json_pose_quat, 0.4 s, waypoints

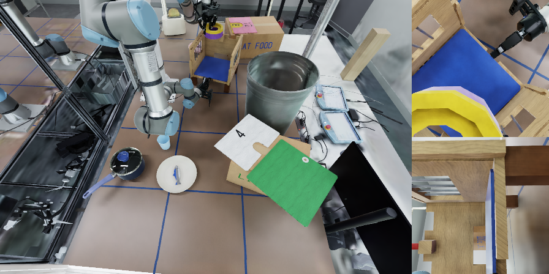R 381 25 104, 42 91 0, 0 0 -100, 0. L 354 162 382, 0 0 -100, -88 -48 0, 35. Camera 413 -1126 991, -3 57 -82, 100 5 0
{"right": {"position": [0.381, 0.025, 0.104], "rotation": [0.691, -0.690, 0.150, -0.152], "gripper": 0.000}, "left": {"position": [0.354, 0.162, 0.382], "rotation": [0.001, -0.860, 0.510, 0.002], "gripper": 0.035}}

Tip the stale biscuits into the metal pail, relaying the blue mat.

{"right": {"position": [0.372, -0.007, 0.103], "rotation": [0.690, -0.692, 0.149, -0.147], "gripper": 0.040}, "left": {"position": [0.356, 0.160, 0.347], "rotation": [-0.005, -0.851, 0.524, 0.004], "gripper": 0.000}}
